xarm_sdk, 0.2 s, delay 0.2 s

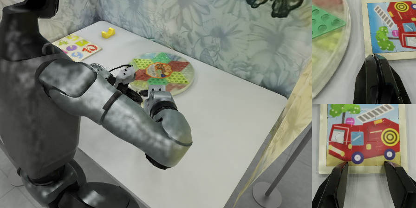R 239 -129 17, 44 34 -83, 61 -79 0, 41. L 274 -21 14, 45 -68 -57, -83 -55 0, 0. Camera -156 -451 579, 55 46 -70, 64 -77 0
right.set_servo_cartesian([238.9, -128.8, 17.2, 179.9, -34.0, 37.5])
right.set_gripper_position(422)
left.set_servo_cartesian([273.9, -21.4, 13.7, -179.7, -55.1, -56.9])
left.set_gripper_position(0)

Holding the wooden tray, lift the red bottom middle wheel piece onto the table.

right.set_servo_cartesian([239.4, -129.0, 17.3, 179.6, -34.0, 37.5])
right.set_gripper_position(412)
left.set_servo_cartesian([271.3, -18.6, 6.9, -181.4, -53.8, -55.3])
